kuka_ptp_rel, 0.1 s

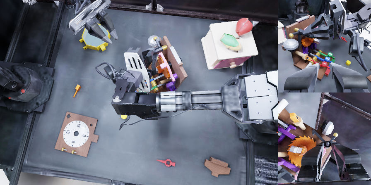R joints 6 36 -20 -61 105 1, 132 -22 187, 88 -29 -38, 46 29 84, 16. L joints 56 4 27 -70 78 110, 158 115 204, -54 -75 -38, -83 53 14, 17. Camera -128 -18 718, 23 4 -97, 13 -99 -1

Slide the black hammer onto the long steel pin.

R: PTP_REL {A1 -0.18, A2 0.02, A3 -0.49, A4 0.77, A5 0.13, A6 -1.29}
R: GRIP(0.0)
L: GRIP(18.2)
